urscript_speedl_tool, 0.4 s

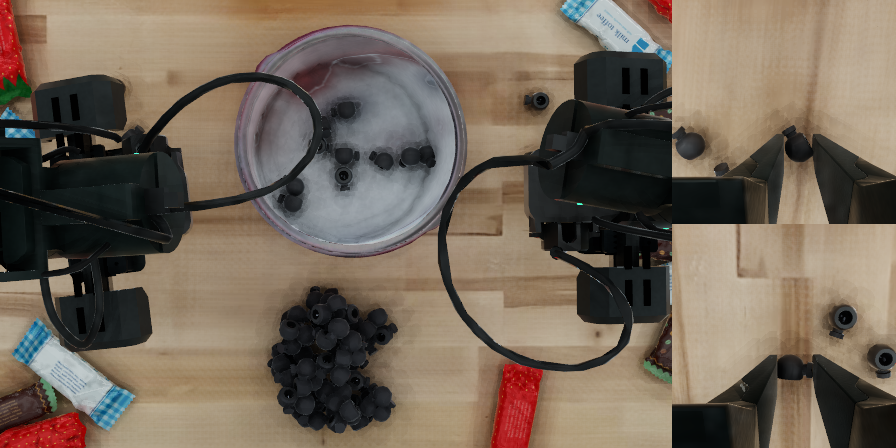R 191 688 34, -23 97 0, -1 0 100, 19. L -150 690 18, 24 97 3, 12 0 -99, 15. Camera 713, 1 100 2, 100 -1 0

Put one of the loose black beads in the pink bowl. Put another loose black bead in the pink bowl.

speedl(in_tool([0.153, 0.031, -0.097, 0.00, 0.35, 0.01]), a=5) # right
rq_move(255) # right
speedl(in_tool([0.100, -0.017, -0.094, -0.05, 0.35, 0.12]), a=5) # left
rq_move(255) # left
